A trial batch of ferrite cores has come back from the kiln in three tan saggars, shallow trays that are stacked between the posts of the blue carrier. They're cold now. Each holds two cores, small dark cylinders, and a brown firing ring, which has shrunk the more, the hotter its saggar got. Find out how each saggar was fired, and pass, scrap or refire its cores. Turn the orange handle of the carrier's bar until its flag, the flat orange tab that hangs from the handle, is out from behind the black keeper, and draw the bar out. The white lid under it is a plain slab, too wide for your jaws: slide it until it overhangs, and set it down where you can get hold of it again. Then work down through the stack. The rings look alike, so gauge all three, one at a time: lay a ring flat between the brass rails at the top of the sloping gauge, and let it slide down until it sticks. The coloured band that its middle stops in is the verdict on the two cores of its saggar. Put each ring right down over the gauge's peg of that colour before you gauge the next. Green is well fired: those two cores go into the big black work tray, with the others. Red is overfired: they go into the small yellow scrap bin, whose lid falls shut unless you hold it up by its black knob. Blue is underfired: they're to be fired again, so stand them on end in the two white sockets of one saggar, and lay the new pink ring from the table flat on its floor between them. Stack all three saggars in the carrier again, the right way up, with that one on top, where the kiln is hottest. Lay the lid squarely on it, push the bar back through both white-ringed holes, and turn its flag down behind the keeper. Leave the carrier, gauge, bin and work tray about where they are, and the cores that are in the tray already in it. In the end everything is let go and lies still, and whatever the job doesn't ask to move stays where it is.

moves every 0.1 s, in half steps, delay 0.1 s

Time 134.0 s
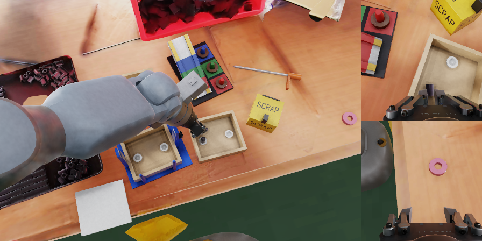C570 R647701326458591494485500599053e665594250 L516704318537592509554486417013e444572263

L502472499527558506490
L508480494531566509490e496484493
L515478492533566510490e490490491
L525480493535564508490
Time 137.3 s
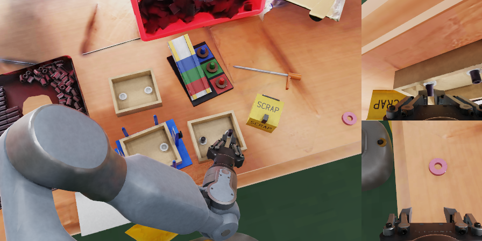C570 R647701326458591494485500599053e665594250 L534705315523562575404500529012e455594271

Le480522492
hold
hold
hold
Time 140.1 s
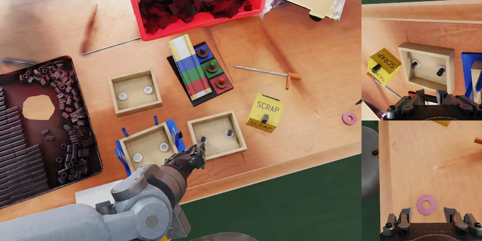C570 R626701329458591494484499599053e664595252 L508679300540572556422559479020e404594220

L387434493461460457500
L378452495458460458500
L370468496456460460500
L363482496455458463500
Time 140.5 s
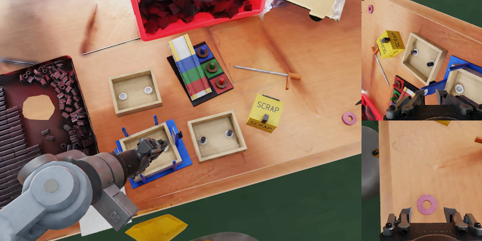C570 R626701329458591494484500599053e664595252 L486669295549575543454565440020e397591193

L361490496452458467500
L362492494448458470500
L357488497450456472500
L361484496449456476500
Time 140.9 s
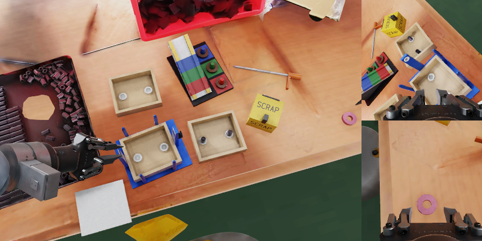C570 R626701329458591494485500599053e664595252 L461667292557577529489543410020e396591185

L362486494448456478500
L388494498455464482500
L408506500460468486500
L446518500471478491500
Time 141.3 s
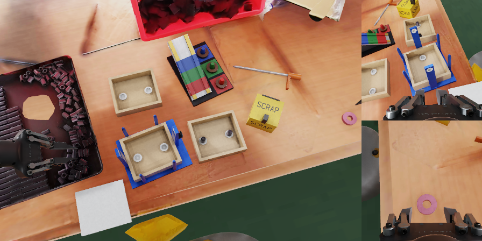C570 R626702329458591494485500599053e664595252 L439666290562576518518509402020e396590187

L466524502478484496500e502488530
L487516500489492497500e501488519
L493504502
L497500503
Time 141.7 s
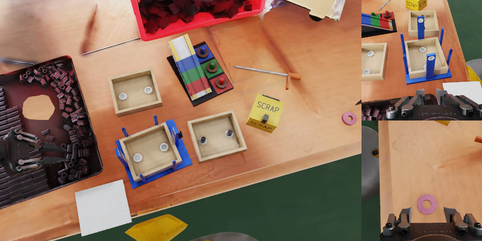C570 R626702329458591494485500599053e664595252 L435669290563576516525500403020e397589191

hold
hold
R490520497
R482542497
R480544492
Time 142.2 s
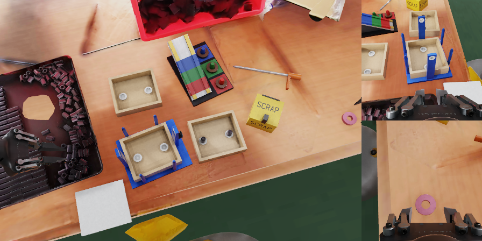C570 R624706329458591494485499599053e664595253 L435669290563576516525500403020e397589191

R483534495
R490516497
R496506499
hold
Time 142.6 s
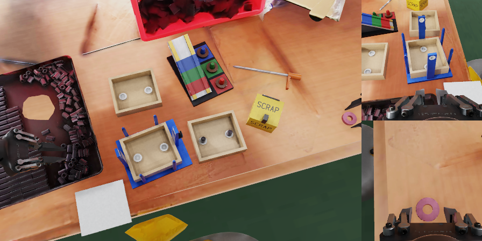C570 R622710329458591494485500599053e663596255 L435669290563576516525500403020e397589191

hold
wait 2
R499500498500498500460
R499500498500498500460
R500500500501500498460
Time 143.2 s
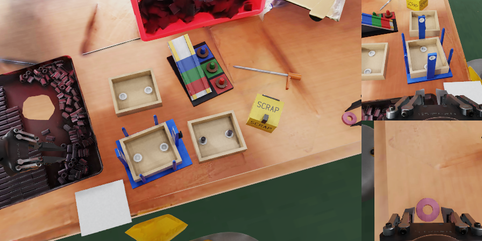C570 R622710328458591494484500599039e663596255 L435669290563576516525500403020e397589191

R500500500501500498461
R500500500500500500461
R500502500500500500461
hold
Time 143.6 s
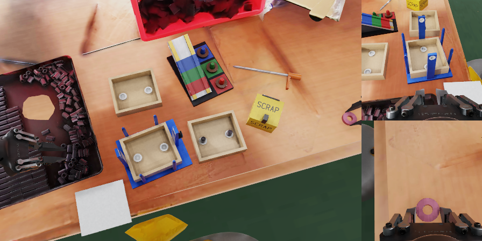C570 R622710328458591494484500599039e663596254 L435669290563576516525500403020e397588194

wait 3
R494470498 L517514526498500506500
R486440498 L536528553497500511500
R444416498 L559542576495502517500
R408414493 L566554587494500519500
R377426484 L570558594494498521500
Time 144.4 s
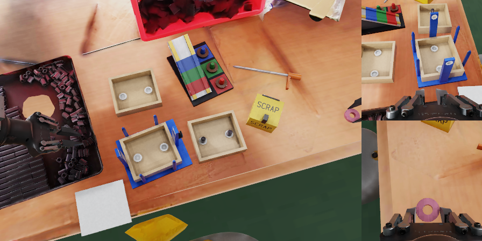C570 R614698327459591493486501599039e664594252 L445676306554583514525500403020e400587209

R368440481 L566560593494498521500
R361452477 L564560592494498521500
R359454476 L561562589494498521500
R359458476e484518533 L551560574495498517500
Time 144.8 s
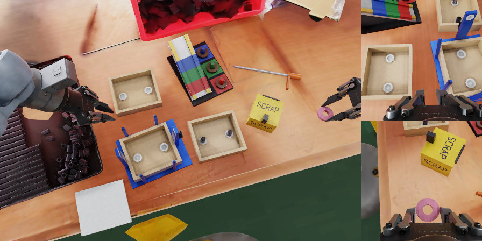C570 R592689324459591494486501599039e664594253 L458687322542590512526500404020e407588230

R359462476e479524542 L541558558496498513500
R358474472 L523548536497496511500
R360478472 L515538521498498508500
R361486475 L502520507
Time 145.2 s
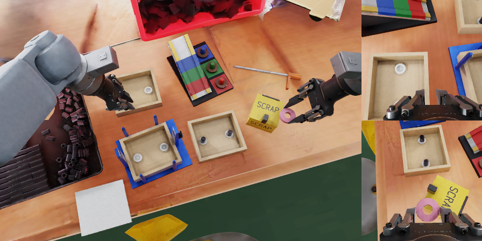C570 R565684320459591494486500599039e658598263 L467697333534593510527500404020e417591245

R361492477 L498510501
R368516475 L496502499
R372536474e428520572
R402564479e435524558
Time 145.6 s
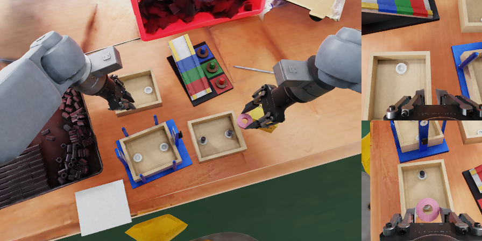C570 R534687314458591494485500599039e646603278 L467699333533594509528500404020e418592246

R433582488
R468582495
R485570493
R499550504
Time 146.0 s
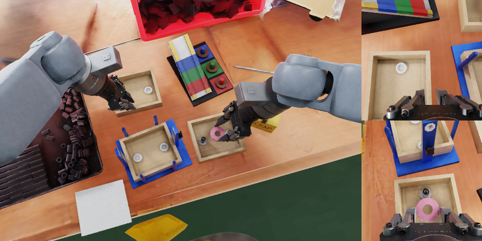C570 R524702313459591494484499599039e636609285 L467699333533594509528500404020e418592246

R499540502e491498508
R501520502500502500514e494490507
R501502502500502500508
R499492504502502501507
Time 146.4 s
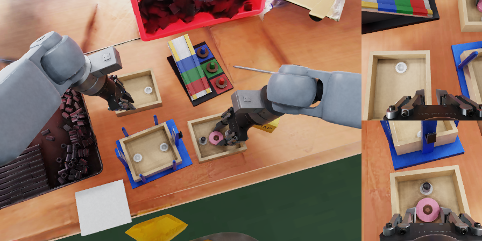C570 R524708312459591494485500599043e635610286 L466699333533594509528500404020e418592246

R499494504
R500494500
R499494502
R499494502
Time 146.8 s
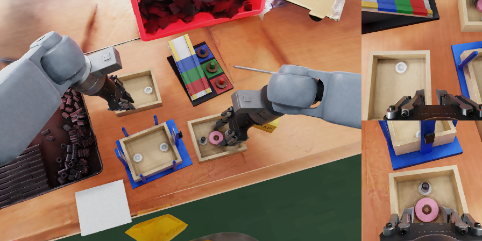C570 R525708313459591494485499599047e635610286 L466699333533594509528500404020e419593246

R498494501
R498494501
R499494502
R499494502
R498494501
R498494501
R499494502
R499494502
R498494501
R498494501
R499494502
R499494502
R498494501 L506516502
R498494501 L511532503501498502500
R499494502 L515536505
R499494502 L514530502
R498494501 L510524503
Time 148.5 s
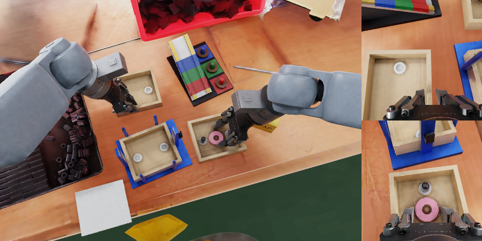C570 R525708313459591494485499599047e635610286 L469705334532594510528501404020e420595248

R498494501 L507522504
R499494502 L507512504500502500480
R499494502 L503504503500502500480
R498494501 L501498502500500500488
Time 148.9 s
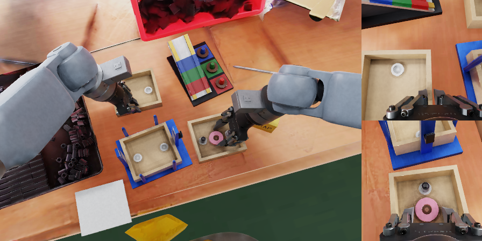C570 R525708313459591494485499599047e635610286 L470708334532594510528500404008e421597249

R498494501 L501498502500500500493
R499494502 L502498501500500500493
R499494502 L501498502500500500493
R498494501 L499498502
R498494501
R499494502
R499494502
R498494501
R498494501
R499494502
R499494502
R498494501
R498494501
R499494502
R499494502
R498494501
R508472502 L502474499
R520450504 L502448499
R526432491498492506500 L506410487502496499493
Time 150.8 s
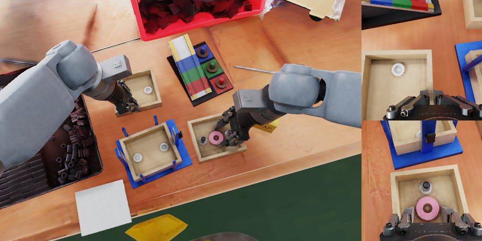C570 R526706313459591494485500599047e637609285 L469705334532594509528500404008e420595248

R527426473497486510500 L509388476502494499493
R528460454499486510486 L522380454501494498493
R527494437499486510486 L532382441500496500493
R515518444498488508480e523492478 L537404419500496500493e467432436
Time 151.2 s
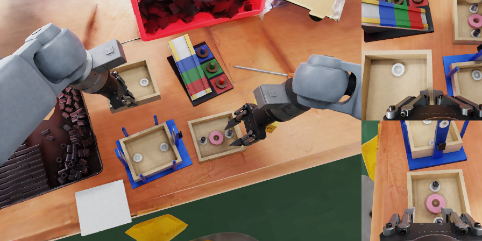C570 R532697305454588489476499597036e644603279 L471681326531595511534500406008e413583238

R502526467498490506487e506498495 L540418408501496498493e469436430
R495512488499494504492 L540462387500496500493
L545492380500496500493
L545508384e490448449
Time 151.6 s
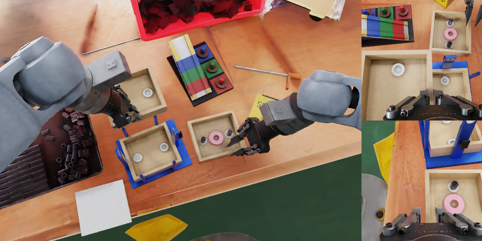C570 R533700301452587486472500596024e646603278 L478671307531594514539501408008e408573225

L535508404499500502493e499446460
L522506435
L517508449498500499493
L507504475e501484490
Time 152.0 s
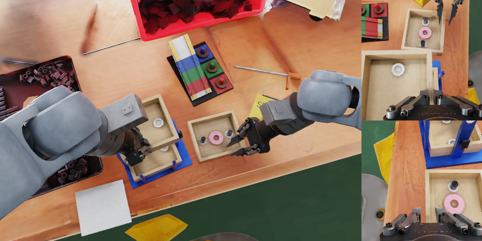C570 R532700301452587486472500596024e646603278 L484672293531594514540501408008e407566219

Re499488504 L502502488e505484497
Re499488504
hold
hold
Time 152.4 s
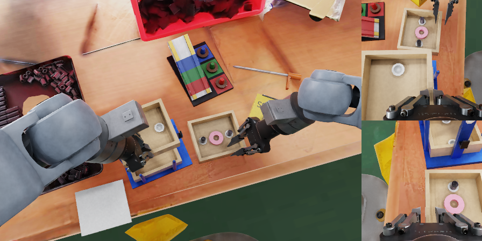C570 R533700301452587486472500596024e646602278 L484672291531594514540500408008e407565218

hold
L505506489
L509512478501500502493
L506532479e508484509
L504548487e516482522
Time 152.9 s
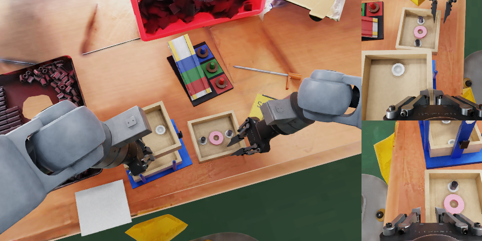C570 R533700301452587486472500596024e646602278 L485674290530594515540501408008e407565218

L497548497
L498542499
L498534499e518484524
L498528499e524472526
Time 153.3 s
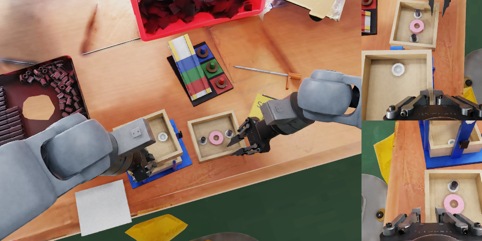C570 R533700301452587486472500596024e646602278 L485684288530594514540501408008e409564223

L498534501
L498546499
L499552498e517504534
L498552499e522500538
